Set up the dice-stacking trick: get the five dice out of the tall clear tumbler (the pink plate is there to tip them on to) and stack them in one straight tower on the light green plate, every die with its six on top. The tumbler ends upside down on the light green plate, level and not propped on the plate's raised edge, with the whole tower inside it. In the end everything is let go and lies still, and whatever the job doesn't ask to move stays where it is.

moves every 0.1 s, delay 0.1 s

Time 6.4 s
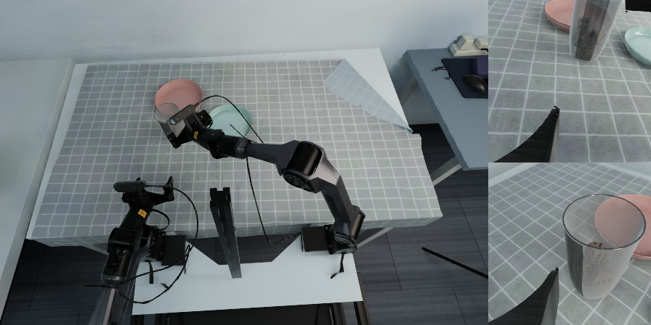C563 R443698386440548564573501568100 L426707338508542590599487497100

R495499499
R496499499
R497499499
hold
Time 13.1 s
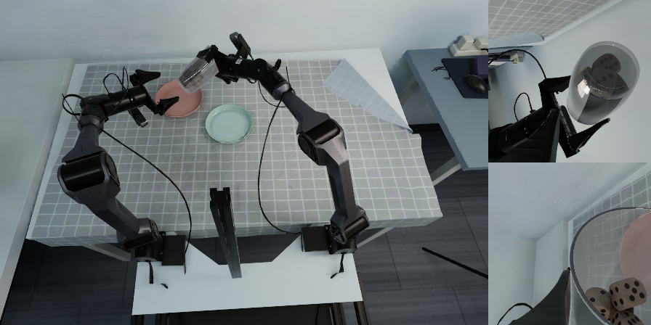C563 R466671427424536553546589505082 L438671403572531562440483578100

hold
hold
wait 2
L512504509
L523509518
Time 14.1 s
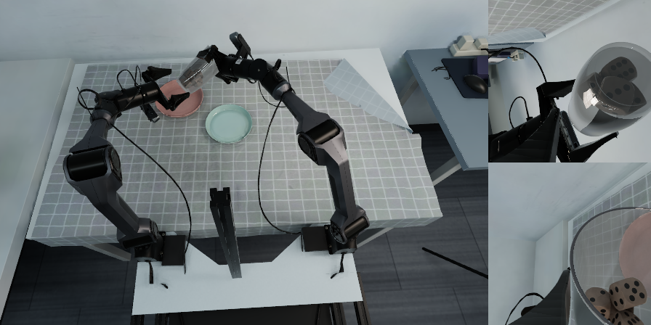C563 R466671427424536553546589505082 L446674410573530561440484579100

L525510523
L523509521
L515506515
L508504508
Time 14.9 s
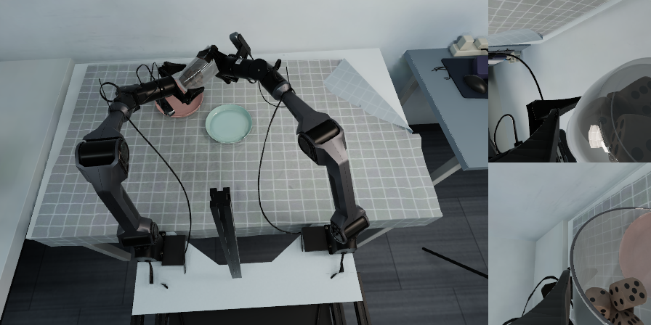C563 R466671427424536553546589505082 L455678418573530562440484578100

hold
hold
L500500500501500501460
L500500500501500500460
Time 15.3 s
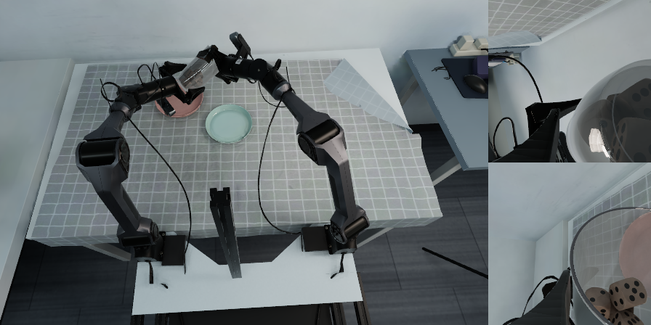C563 R466671427424536553546589505082 L456679419572531562440483578093

L500500500500500500460
L500500500500500500460
L500500499500500500460
L500500500500500500460
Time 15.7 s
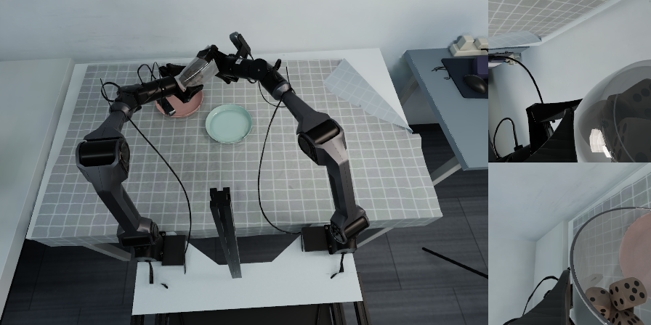C563 R466671427424536553546589505082 L456679419572531563440483578080

R500500500499500500518
R500500500499500500518
R500500499499500500516
hold
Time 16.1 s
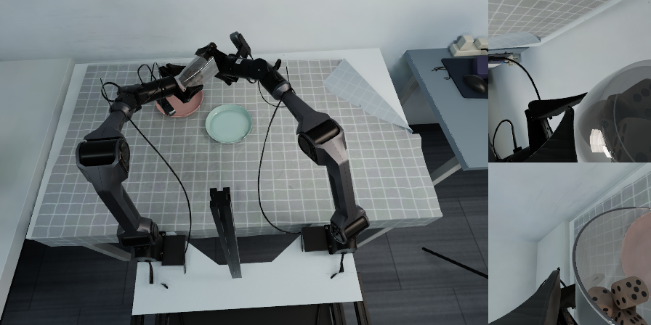C563 R466671427423536554544590503098 L456679419571531563439482578080

L501498499
R500502500 L501499499
L500499499
R510498492
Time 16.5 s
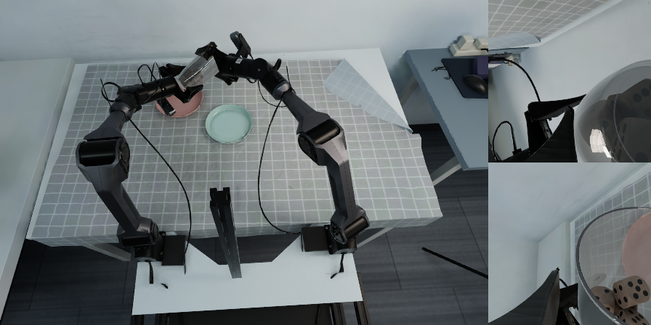C563 R466670427423536554544590504099 L456679419571531563439482578080

R521494485
R529492478
R535489477
R535492478
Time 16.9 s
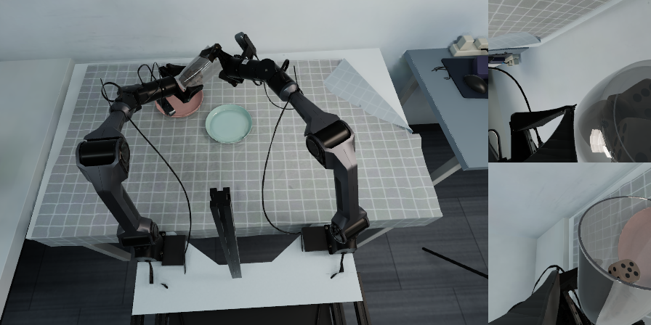C563 R472667422423536553546589505099 L456679419571531563439482578080

R527505484499500500460 L487504502503500500490
R519518490499500500460 L474509505506499501490
R514528493499500500461 L463514507509498501490
R513531495499501500481 L457516510509497501490
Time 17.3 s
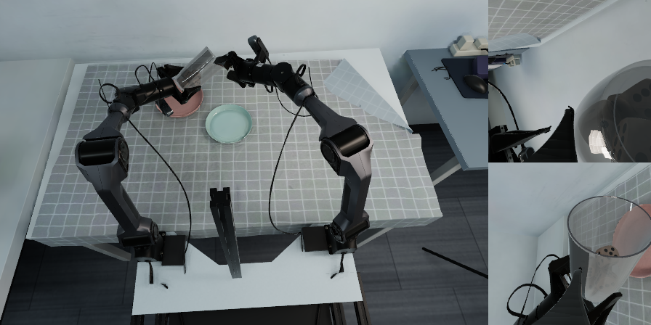C563 R480667416423536552545589506059 L452680419572529563440479577080

R510521498499502500493 L458515510509497501490
R508510501 L462514509509498501490
R506503503 L464513508509498501490
R505502503 L464513507509499501490
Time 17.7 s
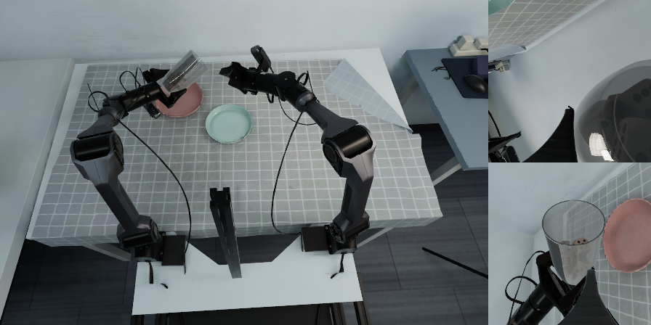C563 R482673414423536552545589506047 L439686422569525568439470573080

R505503503 L462513508509499502490
R504504502 L460513509509499502490
R503504502 L458511511510498503490
R502503501 L471504508508499502490
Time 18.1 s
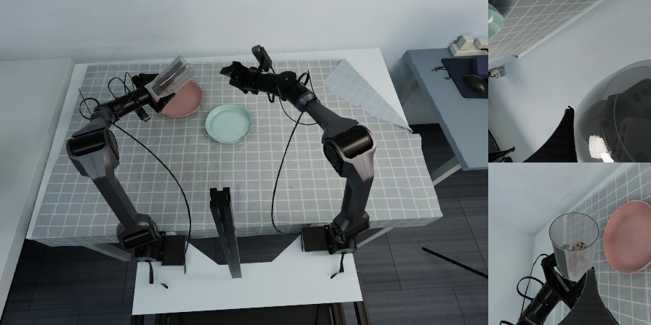C563 R483673415423536553545589505047 L427693424567522571439463570080

L471505508508499503490
L468506509509500504490
L468508508509500504490
L463512508508500506490
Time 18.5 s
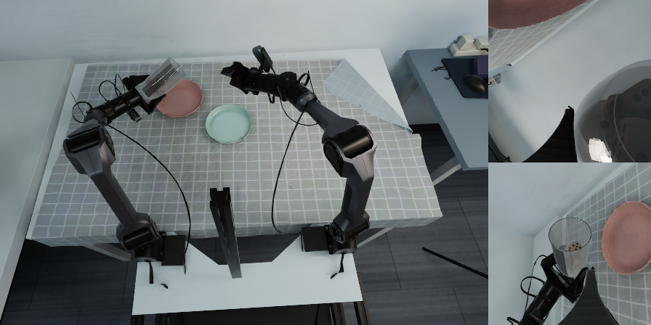C563 R483673415423536553545589505047 L417696426565519573439456566080

L462514508508500507490
L472510506506500506490
L473511505505500507490
L473512506505501509490
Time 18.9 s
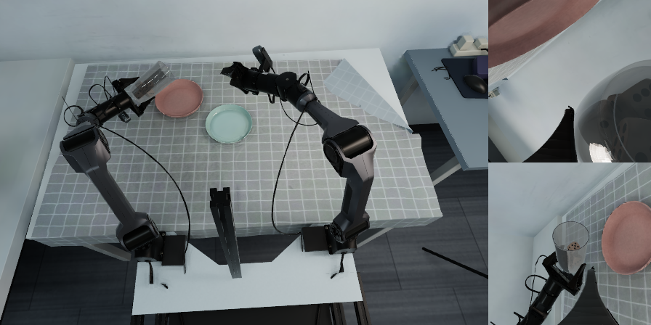C563 R483673415423536553545589505047 L405701429563519576441448562080

L473514507506501511490
L472516506505500512490
L477515505504500512490
L481515506503500513490
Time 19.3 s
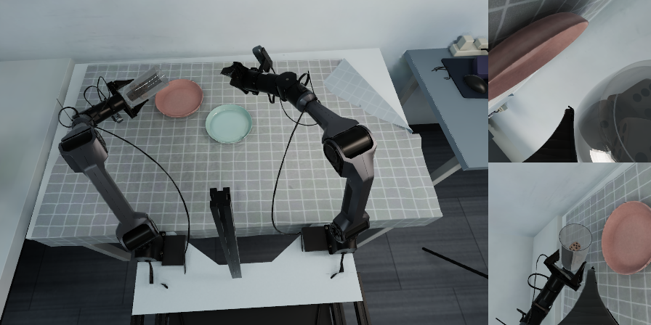C563 R483673415423536553545589505047 L398707430561522576448439560080

L486515506501499514490
L490515505500498515490
L495514504497498518490
L500513504495499520490
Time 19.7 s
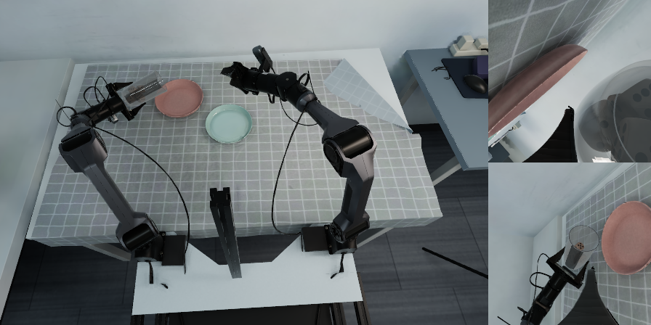C563 R483673415423536553545589505047 L394712431557531576456433560080

L503508503494500521490
L504503502493500520490
L502500501493499519490
L500498501494498518490
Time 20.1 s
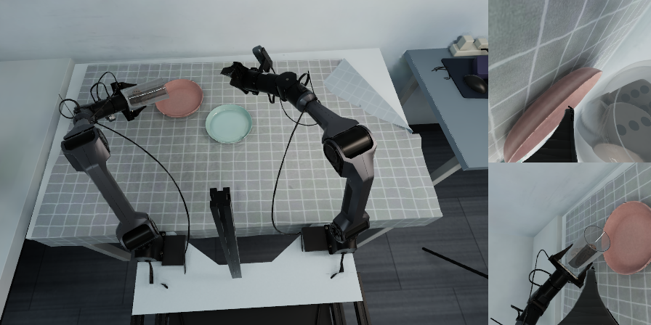C563 R483673415423536553545589505047 L395716432550548572472430565080

L499497500495498517490
L499497500495498516490
L501496496495498515490
L503495492495498515490
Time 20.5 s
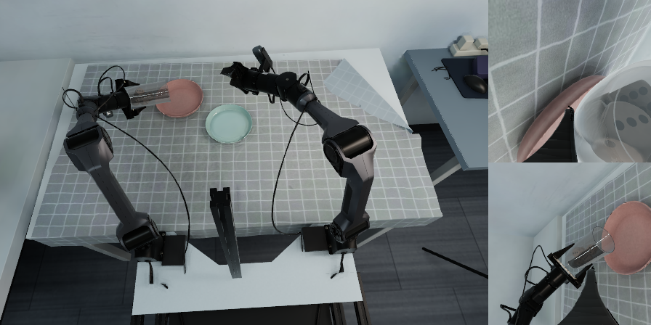C563 R483673415423536553545589505047 L396715432541560569485431570080

L506493489495498515490
L507492488496498515490
L508491488496498514490
L508491489497497514490
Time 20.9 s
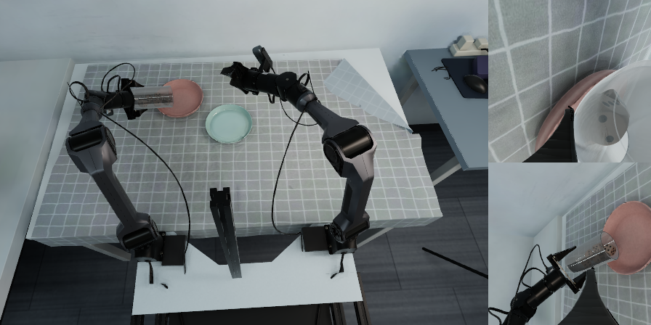C563 R483673415423536553545589505047 L400714427533570563495434575080

L509490490497497514490
L510489490497497515490
L510487494496498516490
L509485498496498518490
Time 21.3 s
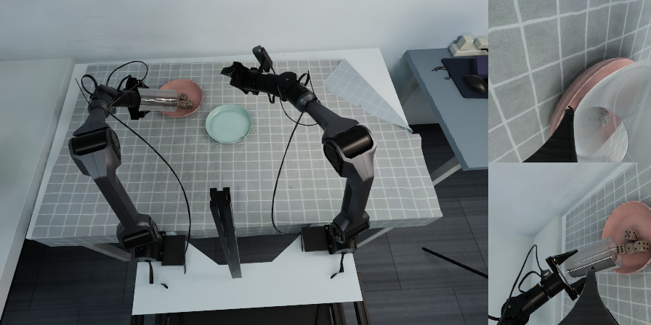C563 R483673415423536553545589505047 L405711423523578559504439579080

L508481501495498520490
L507474504496498523490
L507472505496498522490
L506474506496498520490
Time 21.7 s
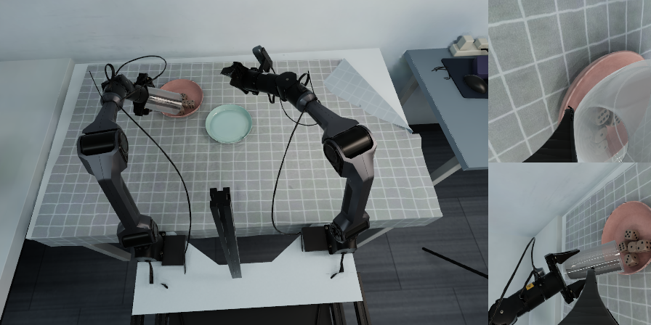C563 R483673415423536553545589505047 L410707422506586551516449584080

L504478506497498517490
L503483506498499514490
L501489506498499511490
L500491506499499509490
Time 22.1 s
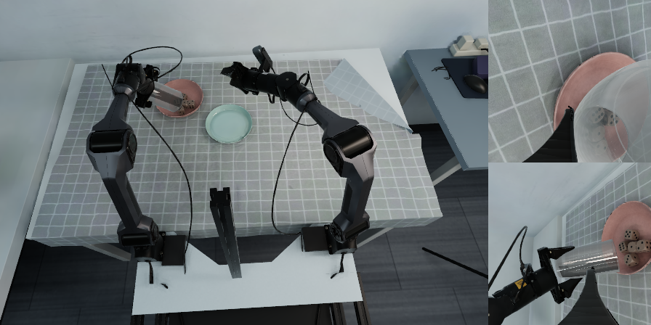C563 R483673415423536553545589505047 L413701423491588546524457587080

L501491507499499509490
L501490507500499508490
L502489507500500508490
L500491506501500507490
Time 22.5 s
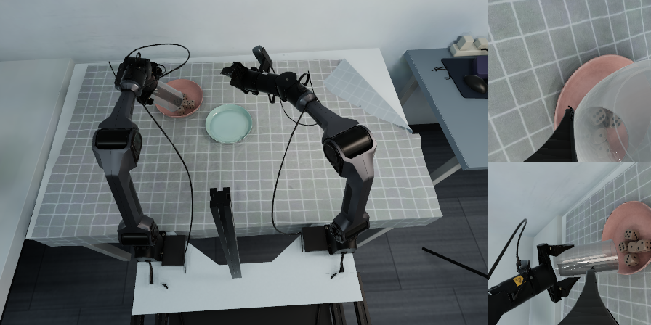C563 R483673415423536553545589505047 L414699424484589543527462589080

L499494506501500505490
L497496506502500503490
L497497506502500502490
L497497505502500502490
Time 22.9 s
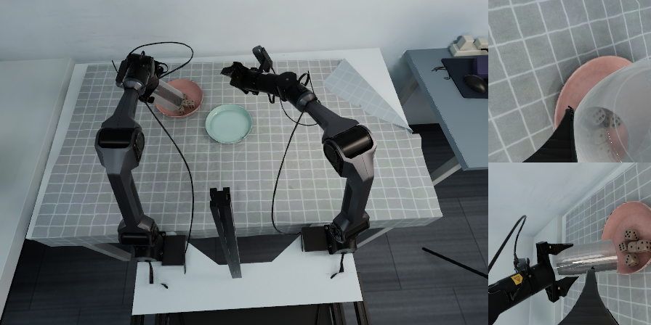C563 R483673415423536553545589505047 L415698424482589542529464589080

L497497505502500502490
L498497505
L499498504
L500498502
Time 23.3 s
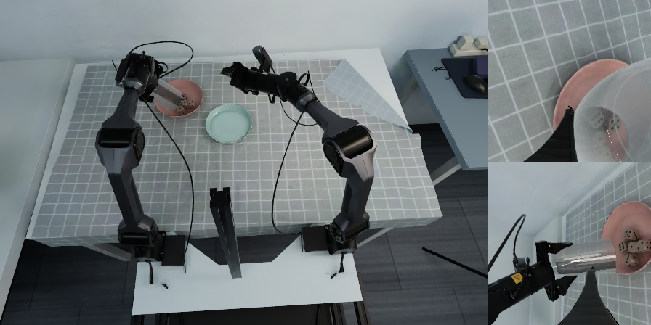C563 R483673415423536553545589505047 L414697425480588542529464589080

hold
hold
L505492489501504505490
L510484477500509510490
L510483476500509510490
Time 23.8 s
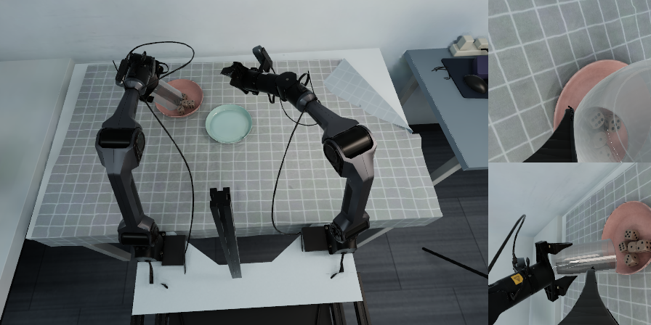C563 R483673415423536553545589505047 L415696424478588543532465588080

L511488471500509510490
L512496466500510511490
L512502465500509511490
L514503464500510512490
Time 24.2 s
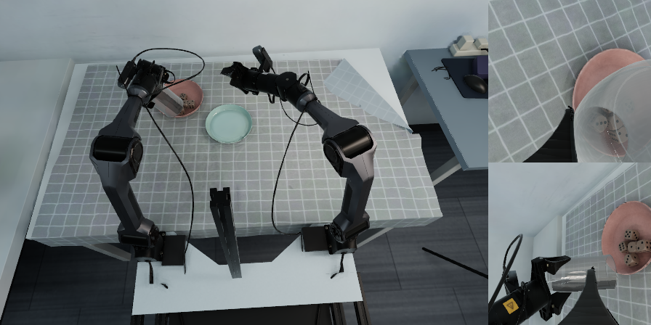C563 R483673415423536553545589505047 L419693414473585545545470584080

L514504463500510512490
L513504465500509511490
L512505464500509511490
L513506462500509512490
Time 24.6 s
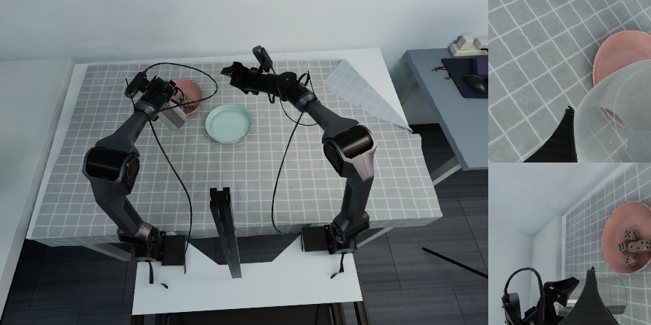C563 R483673415423536553545589505047 L425694402468582547557477579080

L512507464499509511490
L511510463499509511490
L510513462498509512490
L508514463498508512490
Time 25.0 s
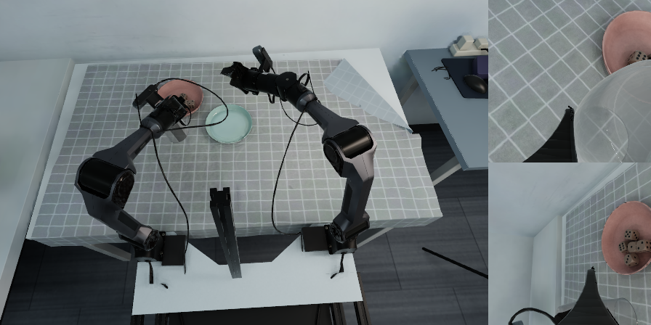C563 R483673415423536553545589505047 L430696391464578551568485571080

L507521468499508513490
L505529472499508513490
L501523480499505510490
L498521489499502506490
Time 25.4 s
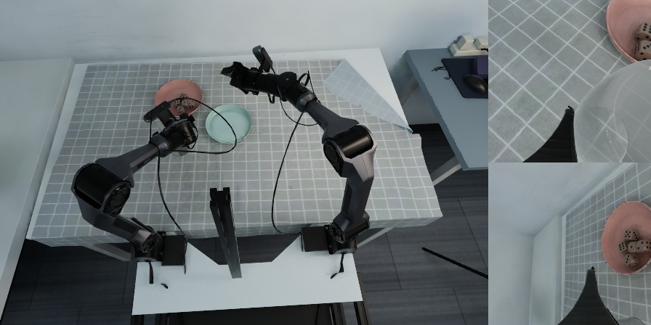C563 R483673415423536553545589505047 L435703381460574555577495563080

L497521496
L496522497
L496520496
L496514496
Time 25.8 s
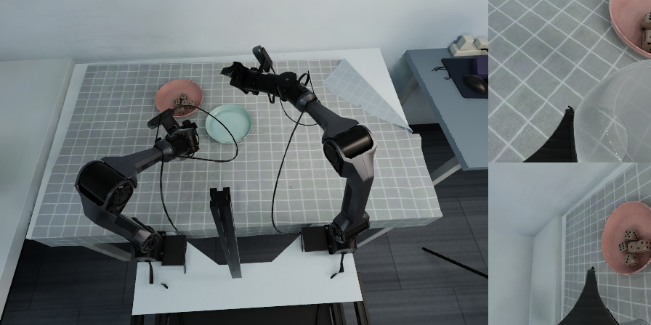C563 R483673415423536553545589505047 L435708380460573556578496562080

L496509496
L495506496
L495505496
L495506496
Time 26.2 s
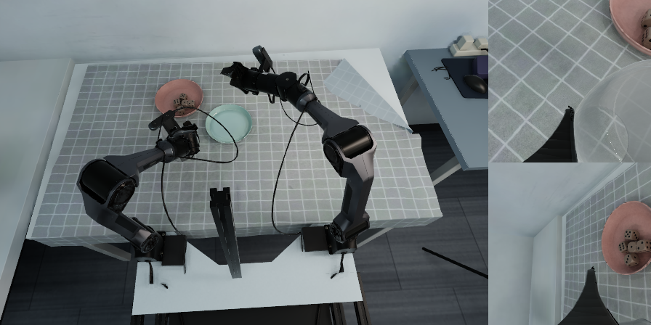C563 R483673415423536553545589505047 L435709380460573556578495562080

L495505496
L496504496499500501520
L496504497499499501521
L497503497499499500517
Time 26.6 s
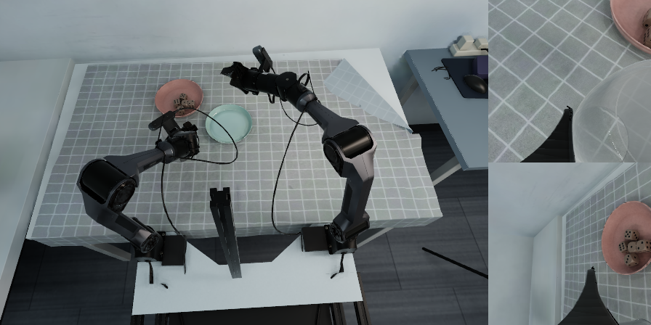C563 R483673415423536553545589505047 L435710380459572556579497562089

hold
hold
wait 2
L504486492
L509473485499499500500
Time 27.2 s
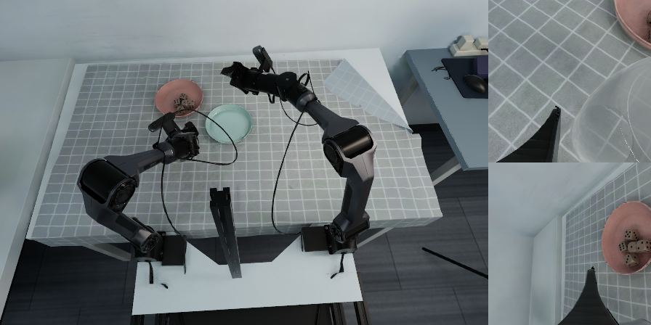C563 R483673415423536553545589505047 L435710379459573555578497562098

L514457477501502498500
L519447474503506496500
L518439478507510491500
L515435483509512488500
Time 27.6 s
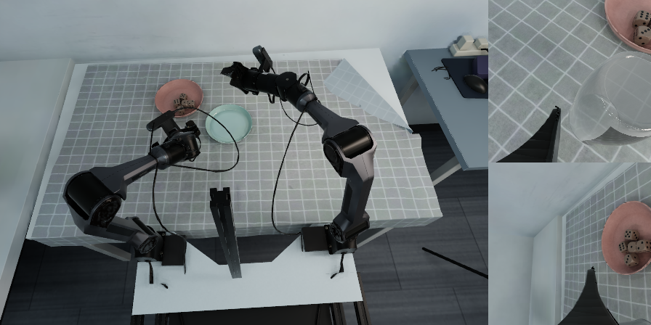C563 R483673415423536553545589505047 L439698372463573558580494559098

L507439502507507490500
L501446519505502493500
L496470533499499499500
L493490539494497502500
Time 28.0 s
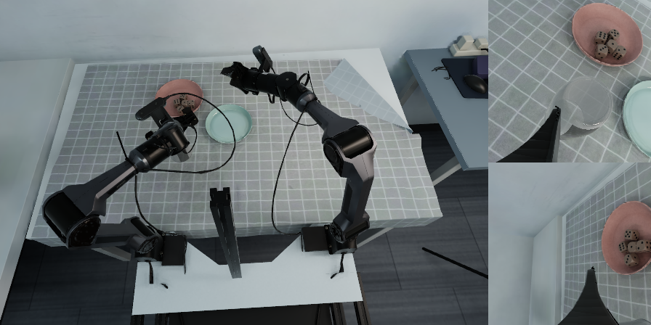C563 R483673415423536553545589505047 L442680374475571566582480553098

L494505542491497504500
L496511542490499503460
L496512542491500502460
L496513542491501502460
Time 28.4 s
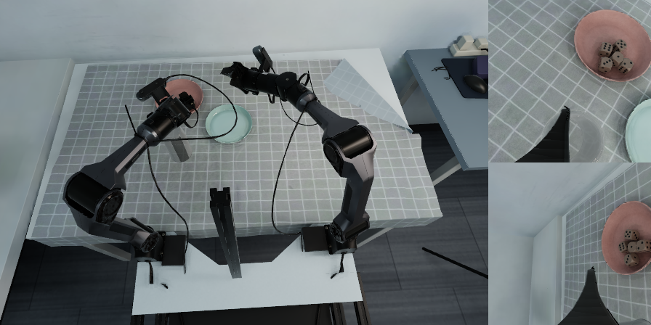C563 R483673415423536553545589505047 L439681387470576557581489558076

L496514542492502501468
L497516541493503500481
L497516540493504499493
L498518540494505498500
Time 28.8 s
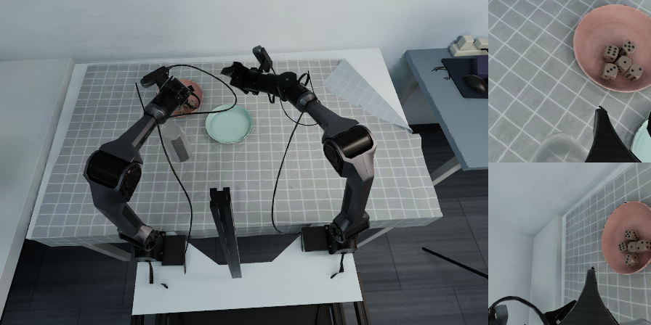C563 R483673415423536553545589505047 L436688400469582549581496558035

L498520540494506497500
L499522539495507497500
L500525536495508497500
L500527533495509497500
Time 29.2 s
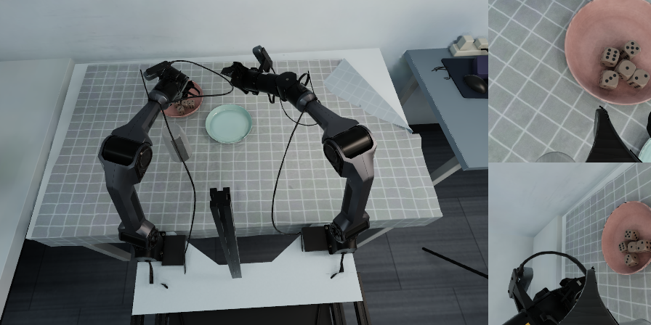C563 R483673415423536553545589505047 L434697411473587542584500555034

L501527530495509497500
L501518522497507497500
L502515516498506497500
L503512512498506497500
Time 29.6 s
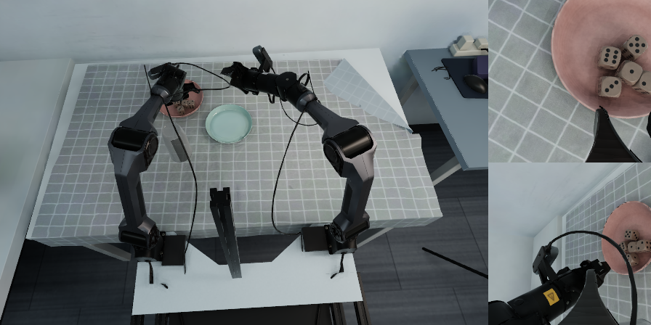C563 R483673415423536553545589505047 L433707418478591536588503548034

L503512512499506497500
L503510511499506497500
L502508510500505498500
L502505509501504498500
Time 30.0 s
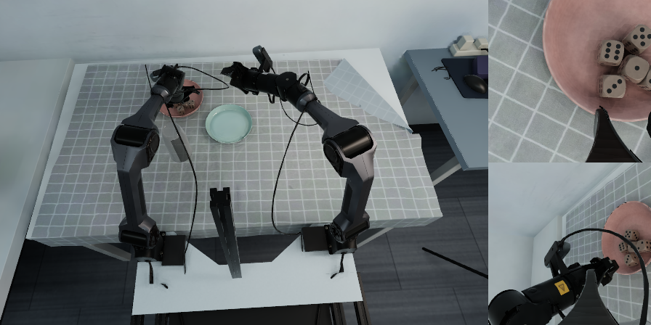C563 R483673415423536553545589505047 L434713419481593532590503544034

L502503509501503498500
L502502509501503498500
L503503509501503498500
L502502509501503498500
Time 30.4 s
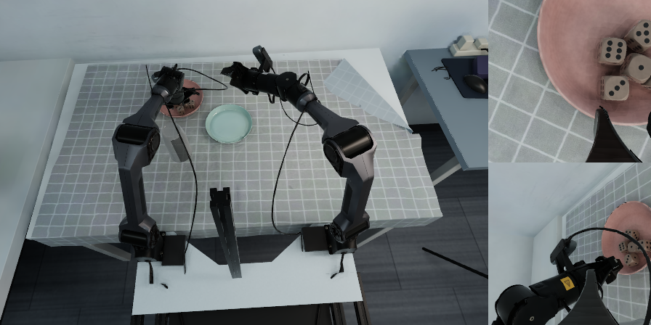C563 R483673415423536553545589505047 L433716420483594530591503541034

L502500508502502498500
L502496507503502499500
L502494507503501499500
L502494507503501499500
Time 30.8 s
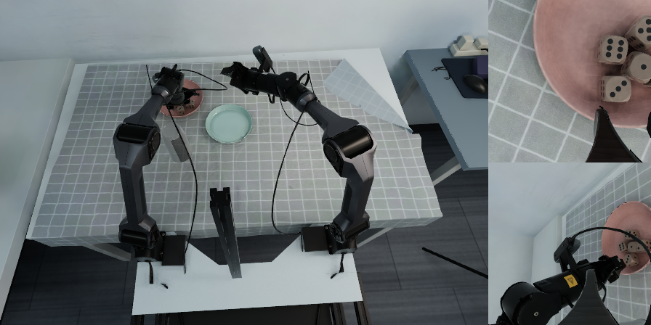C563 R483673415423536553545589505047 L433718420484594529592503540034

L502494507503501499500
L501495506
L501497504
L501498502
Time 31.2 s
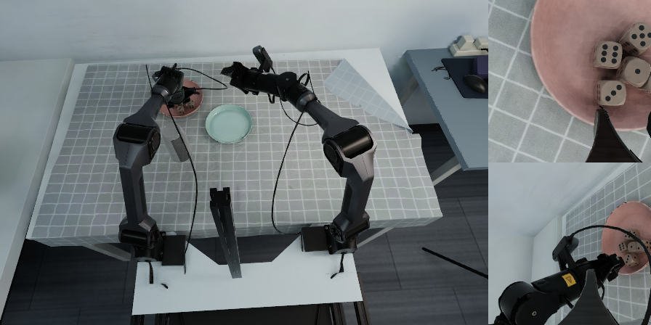C563 R483673415423536553545589505047 L434717421485594531592502539034

hold
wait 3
R503510504495498504500 L499515503
R505521508490496508500 L498529507
R505521507490496508500 L497529506
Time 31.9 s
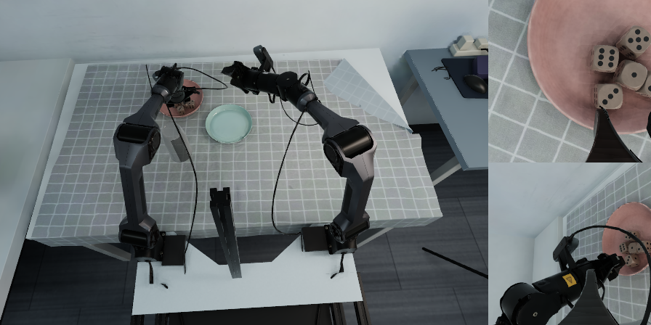C563 R484674416423536553544590503047 L434718423485593533592501538034

R505528508488494509500 L496531504
R505529509487494510500 L495529503
R507533512485493512500 L495525504
R509533513484493513500 L495522503
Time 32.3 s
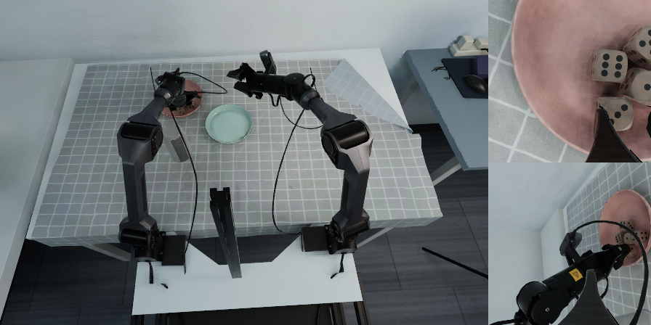C563 R487683419418535545535593492047 L434727425486593533593501538034

R509532513484493514500 L496515500
R509531513483494514500 L497510499
R508530513483494515500 L497510497498498501500
R508530512483494515500 L497510496497498501500
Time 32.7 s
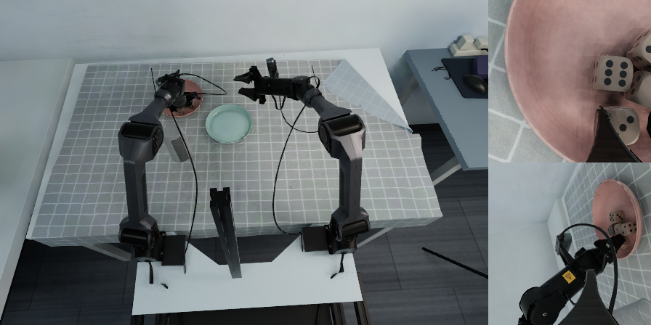C563 R491694424411531535524594476047 L433729427486593534593500538034

R505520507488495511500 L497510496497499501500
R502509502493496506500 L497510496497499502500
R498500499497497503500 L497509495497499502465
R497496499499498502500 L497508495497499501465
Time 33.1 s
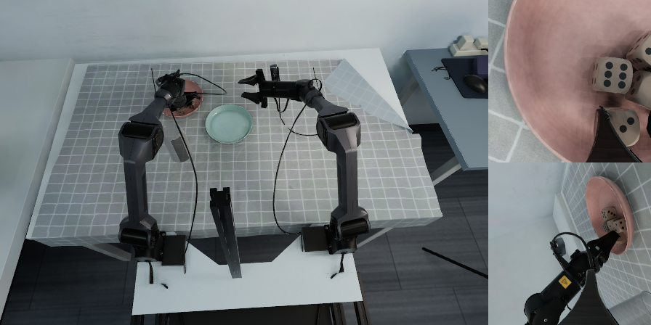C563 R493701427408527529516592465047 L433729427486593534592499539030

R498499498 L498508495497500501475
R498500498 L498507495497500501475
R498501498 L498507495497500501475
L499495495498498499490
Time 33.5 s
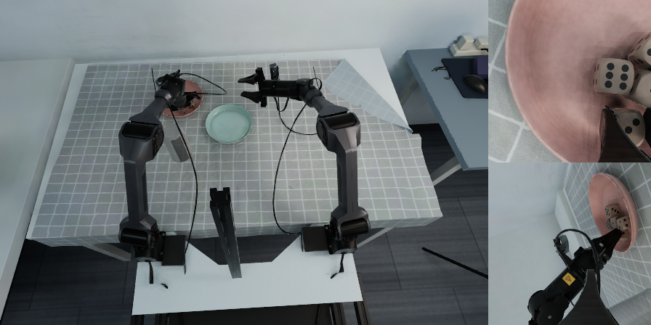C563 R493700427407525528515592465047 L433729427486593534592500539025

L500482495499496497490
L504480495499491492490
L508478497500486486490
L515475501503483481490
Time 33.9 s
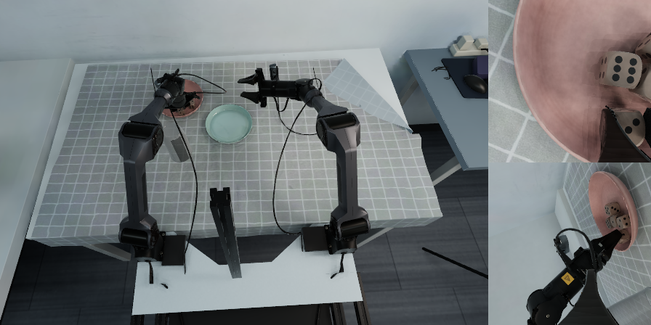C563 R492700426407525527515592465047 L432729425486594530590499544025

L518473503504483480490
L521472504504483479490
L521470505504483479490
L521469506504483479490
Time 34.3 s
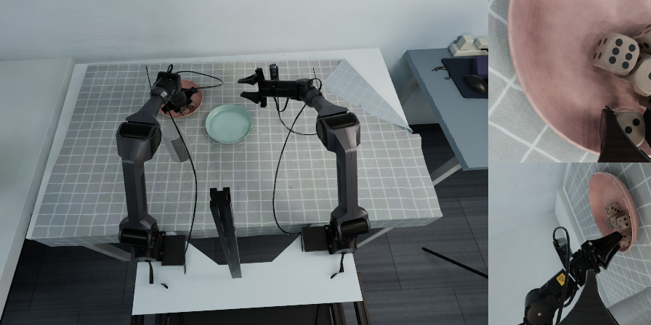C563 R492700426407525527515592465047 L437727425498596528578484560025

L521469506503483479490
L521470506502483479490
L522470505501483478490
L522471504500483478490
